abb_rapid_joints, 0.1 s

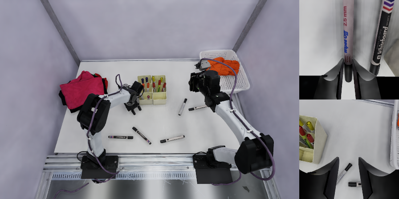R joints 13 72 55 -9 0 0, 384 -212 230, 88 21 -43, 23 -97 0, 34. L joints -30 110 69 -37 -21 -59, 332 151 21, 34 22 -91, 52 -85 -1, 15. Camera -160 16 970, 51 1 -86, 0 -100 -2
T_ROB_R: MoveAbsJ [13.0,71.7,54.7,-9.1,0.3,-0.4], vmax, fine, tool0;
T_ROB_R: g_MoveTo 33.7;
T_ROB_L: MoveAbsJ [-30.0,109.7,68.5,-37.4,-21.4,-58.7], vmax, fine, tool0;
T_ROB_L: g_MoveTo 14.9;

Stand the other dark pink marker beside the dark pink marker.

T_ROB_R: MoveAbsJ [12.8,71.9,54.8,-8.9,0.3,-0.4], vmax, fine, tool0;
T_ROB_R: g_MoveTo 34.6;
T_ROB_L: MoveAbsJ [-30.0,109.7,68.7,-38.0,-21.2,-58.6], vmax, fine, tool0;
T_ROB_L: g_MoveTo 0.0;
